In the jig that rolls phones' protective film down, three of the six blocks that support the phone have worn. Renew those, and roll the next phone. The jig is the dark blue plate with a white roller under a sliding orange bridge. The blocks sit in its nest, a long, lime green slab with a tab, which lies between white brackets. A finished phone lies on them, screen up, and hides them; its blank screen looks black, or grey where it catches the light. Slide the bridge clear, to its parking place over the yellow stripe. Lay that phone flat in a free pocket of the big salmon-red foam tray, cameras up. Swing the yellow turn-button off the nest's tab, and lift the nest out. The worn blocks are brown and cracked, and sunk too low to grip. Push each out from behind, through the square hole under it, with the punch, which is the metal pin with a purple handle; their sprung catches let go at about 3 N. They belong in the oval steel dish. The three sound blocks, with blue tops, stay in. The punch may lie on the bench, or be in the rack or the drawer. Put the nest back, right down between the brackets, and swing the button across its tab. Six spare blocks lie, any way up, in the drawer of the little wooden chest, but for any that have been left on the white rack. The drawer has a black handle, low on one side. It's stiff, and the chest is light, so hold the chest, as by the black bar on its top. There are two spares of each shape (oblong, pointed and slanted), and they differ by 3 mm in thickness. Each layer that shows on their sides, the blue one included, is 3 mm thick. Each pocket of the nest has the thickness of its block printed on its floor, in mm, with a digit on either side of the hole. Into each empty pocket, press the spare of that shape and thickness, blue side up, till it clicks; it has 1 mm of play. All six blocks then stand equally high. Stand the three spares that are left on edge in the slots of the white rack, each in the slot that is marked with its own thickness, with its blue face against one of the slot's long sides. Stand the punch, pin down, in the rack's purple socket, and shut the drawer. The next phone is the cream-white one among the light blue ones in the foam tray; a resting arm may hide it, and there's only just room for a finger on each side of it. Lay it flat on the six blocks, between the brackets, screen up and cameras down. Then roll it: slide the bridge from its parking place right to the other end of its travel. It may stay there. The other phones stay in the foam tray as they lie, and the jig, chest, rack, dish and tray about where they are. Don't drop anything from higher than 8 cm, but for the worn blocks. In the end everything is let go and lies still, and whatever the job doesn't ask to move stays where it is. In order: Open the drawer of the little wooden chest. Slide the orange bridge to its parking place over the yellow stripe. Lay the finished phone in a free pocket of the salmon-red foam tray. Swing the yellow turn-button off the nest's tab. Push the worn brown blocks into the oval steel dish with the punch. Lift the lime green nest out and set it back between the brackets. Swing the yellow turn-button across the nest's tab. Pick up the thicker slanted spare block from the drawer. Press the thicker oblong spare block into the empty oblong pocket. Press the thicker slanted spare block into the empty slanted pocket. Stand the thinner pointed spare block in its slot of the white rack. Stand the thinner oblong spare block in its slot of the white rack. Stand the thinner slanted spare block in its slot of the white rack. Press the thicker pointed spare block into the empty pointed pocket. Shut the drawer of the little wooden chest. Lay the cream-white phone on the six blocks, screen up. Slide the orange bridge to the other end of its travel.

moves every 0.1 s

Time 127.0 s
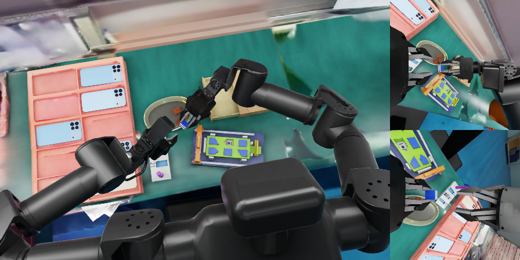C576 R495757320449574456424485563025e599705305 L486744310540574554572511432036e408669227

R479488485485506506490
R487493490490504503490
R494496496495502501490
R497498499
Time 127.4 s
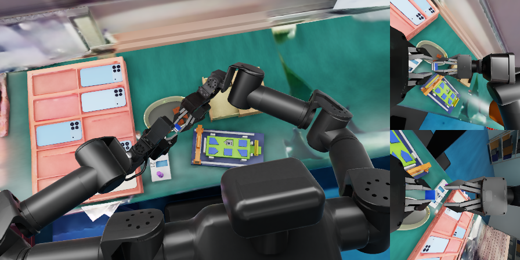C576 R491755317444566450427490568025e597707303 L485744310540574554572511432036e408669227

hold
hold
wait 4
L503505502
L506509505
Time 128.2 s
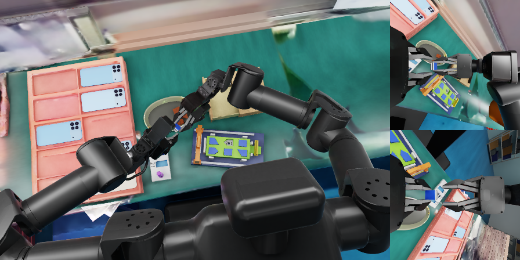C576 R490755317444566450427490568025e596707303 L486745311540574554572511432036e409671228

L507512506
L506512507
L505511506
L504509506
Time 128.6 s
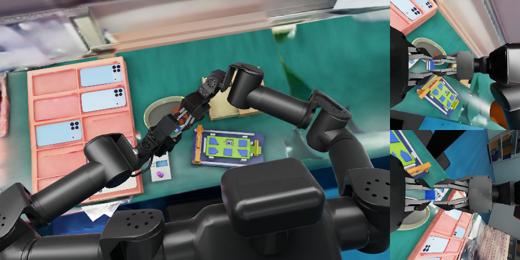C576 R490755317444566450427490568025e596707303 L489749314540574554572511432036e410676231

L502505503
L500502501
L499501500500499500476
L500501500500499500476
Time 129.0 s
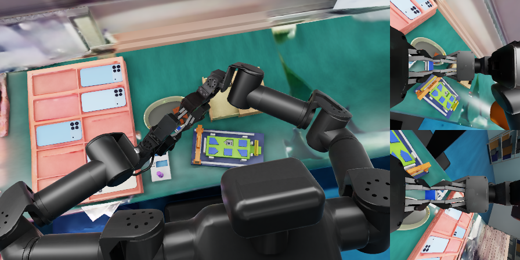C576 R490755317444566450427490568025e596707303 L489750314540574554573511432027e410678232

L500500499499500500484
L500500499499500500488
L500500499500500500488
L500500500500500500488
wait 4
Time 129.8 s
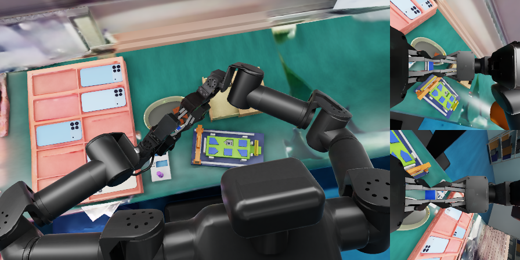C576 R490755317444566450427490568025e596707303 L489750314540574554573511432025e410678232

R500500500501500501514
R500500500501500501513
R501500500500500500510
R502502500
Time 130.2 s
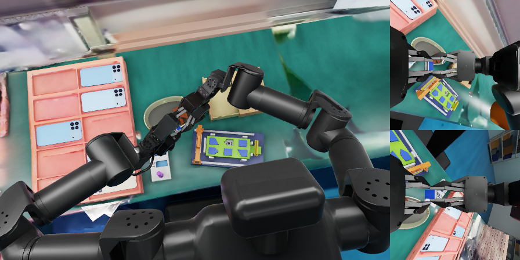C576 R490754317443566451427489568036e596707303 L489750314540574554573510432025e410678232

R502502500
hold
hold
R507493505 L497493495
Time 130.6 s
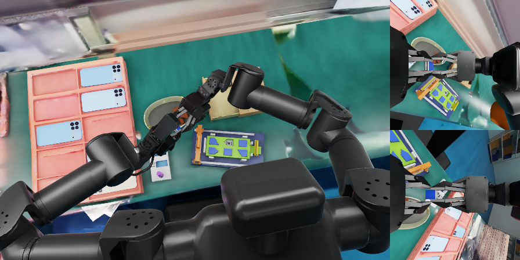C576 R491754317444566450427489568036e597707304 L489750314540574554573510432025e410677232

R513485511 L493486490
R517481519500501499500 L487493491495494500490
R519482522501502498500 L485502494489489500490
R527498534502509492500 L482516499484481501490
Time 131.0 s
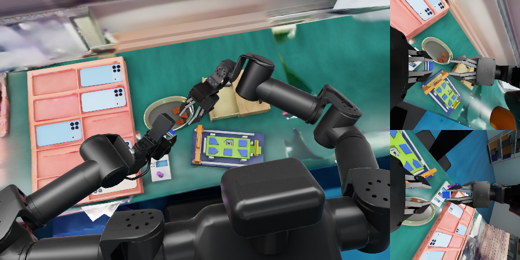C576 R499749325445568452429492570036e602704305 L484750309534581548581502441025e409675231

R533512543502514487500 L481524503481475502490
R536523547503518485500 L482530504480473502490
R535529548504520485500 L482532506481471503490
R534534546503521485495 L482536504482470504490
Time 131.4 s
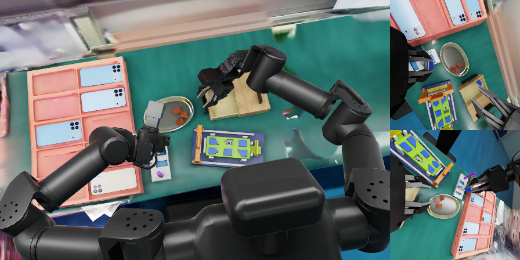C576 R513760344450581469450502587036e606701307 L476763310513594533598493480025e413685239

R533534546503521485495 L483539503483470505490
R533534546504522487495 L487538501487475505490e516532510
R531533545505522488500 L490534500491480505490e516529506
R528530539504520490500 L495529499494488503490
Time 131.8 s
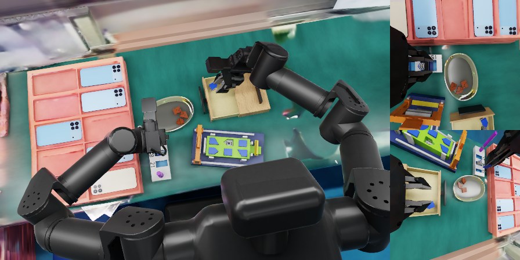C576 R527774363460591490482503598031e604701307 L471777311498598518599500514025e419696244

R524525534504518492500 L499526499498496501490
R517516524503512495500 L499516499
R510510515502507497500 L499508498
R503505508501504499500 L499502501
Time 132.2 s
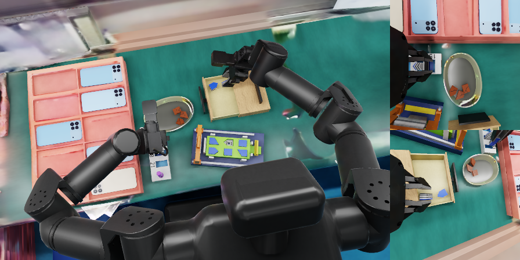C576 R534781373466594499498500600031e600701308 L471782311497598517599500516025e421699244

R499501502
R498499500
R497499500
R497499500
R498499500
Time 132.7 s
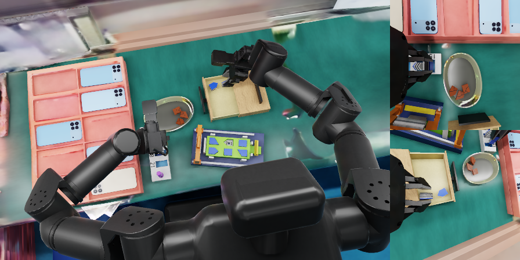C576 R534781373466594499499500600031e599701308 L471782311497598517599500516025e421699244

hold
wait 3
L500503499
L500505499
L501506499499500499490
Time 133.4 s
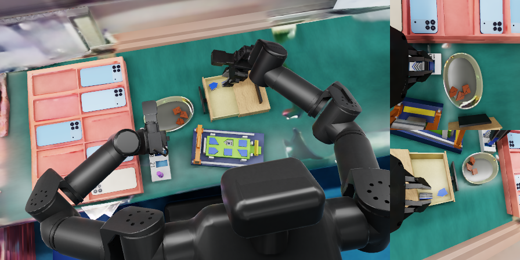C576 R534781373465594499499500600031e599701308 L471784311497598517599500516025e421699244

L501505500
L500505500
L500505500
L501506499
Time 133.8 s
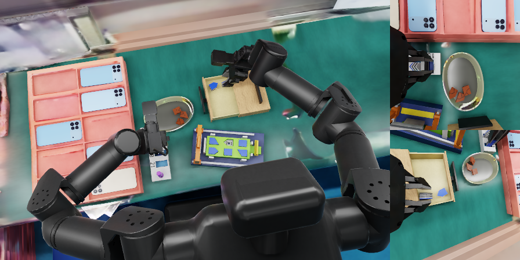C576 R534781373465594499499500600031e599701308 L471786311497599517599500517025e422700245

L501506499
L500506499
L500506499
L501505500
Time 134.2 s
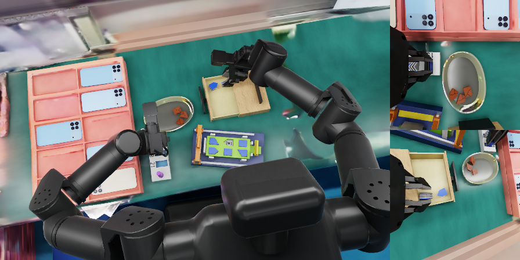C576 R534781373465594499499500600031e599701308 L471788311497599517599500516025e422701245

L501503500
hold
hold
hold
L500500499500500500514
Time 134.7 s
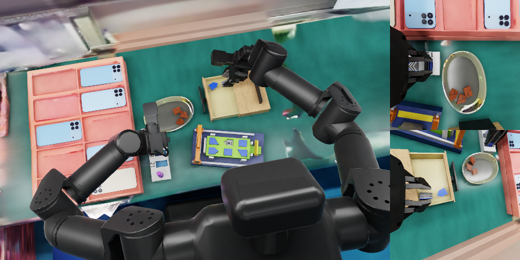C576 R534781373465594499499500600031e599701308 L471789311497599517599500516026e422701245

L500500499500500500505
hold
hold
hold
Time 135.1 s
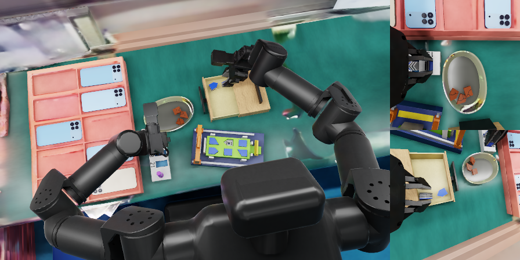C576 R534781373465594499499500600031e599701308 L471789311497599516599500516030e422701245

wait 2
R499506501500499500500 L499494500
R499512502 L500487501
R501516501 L500486502
R502517500 L500488502
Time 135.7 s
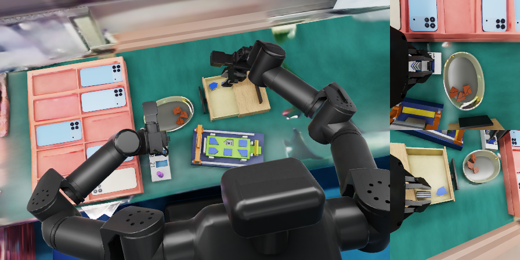C576 R533785374465594500498500600031e596702307 L471785310497599516599500517030e421700244

R502517498 L499493501
R502516498 L500497502
R502510498
R502505498
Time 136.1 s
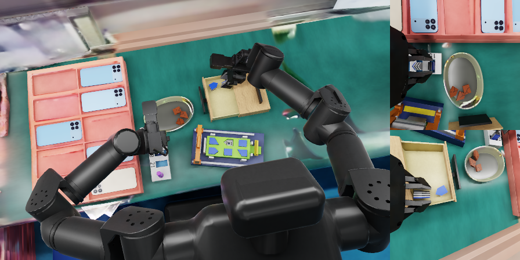C576 R533789374465594499498500600031e593703307 L471784311497599516599500516030e421699244

R502503498500499499478
R502503498500499499478
R501502499500500499486
R501502499500500500490
